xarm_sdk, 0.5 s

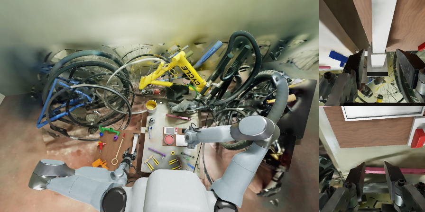R 453 -148 81, 47 -1 -88, 2 100 0, 28. L 294 259 40, 74 -8 -66, 10 99 0, 43. Camera 79 34 1187, 46 3 -89, 5 -100 -1
right.set_servo_cartesian([453.1, -148.1, 80.8, -179.7, 27.9, 179.2])
right.set_gripper_position(231)
left.set_servo_cartesian([294.1, 259.0, 40.3, -179.6, 48.5, 174.2])
left.set_gripper_position(363)

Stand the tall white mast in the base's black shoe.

right.set_servo_cartesian([453.0, -148.2, 80.6, -179.7, 27.9, 179.2])
right.set_gripper_position(229)
left.set_servo_cartesian([306.2, 258.2, 20.0, -180.0, 48.2, 173.8])
left.set_gripper_position(352)
